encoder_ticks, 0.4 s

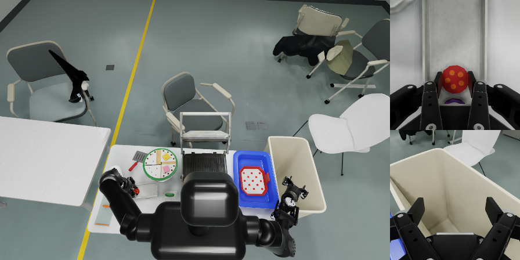R joints -2 -16 105 62 40 -6 11, 374 -610 151, 72 -54 -44, -60 -80 -1, 87. L joints -66 36 61 -50 -68 -28 27, 276 405 24, 5 -29 -96, -98 -19 0, 42. Camera -135 25 1423, 55 2 -84, 7 -100 2
2021,1868,3238,2752,2498,1978,2179,87,1297,2456,2747,1485,1277,1726,2360,42

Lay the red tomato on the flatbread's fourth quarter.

2021,1868,3238,2752,2498,1978,2179,87,1059,2585,2818,1254,1350,1783,2372,0
